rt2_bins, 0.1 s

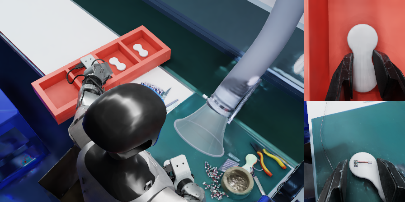R 194 35 21, 30 83 -46, 94 -35 -1, 35. L 228 481 24, 3 54 -84, 99 -12 -5, 21. Camera -162 -245 989, 41 42 -81, 72 -70 0

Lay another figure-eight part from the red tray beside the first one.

0 127 119 132 127 128 126 146 128 128 139 129 128 127 226
